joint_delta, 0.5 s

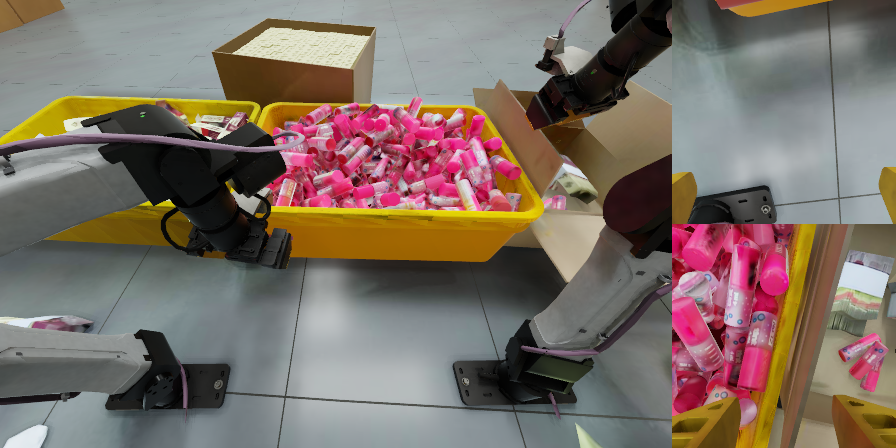R joints -14 106 130 -91 -4 -27, 379 -393 303, 40 -2 -92, 21 -97 11, 48. L joints -47 73 71 -80 -6 -37, 162 158 183, 16 -3 -99, -18 -98 0, 94. Camera -87 13 566, 64 -1 -77, -1 -100 0

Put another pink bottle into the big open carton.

R545453457499475464501 L500500500500500500501
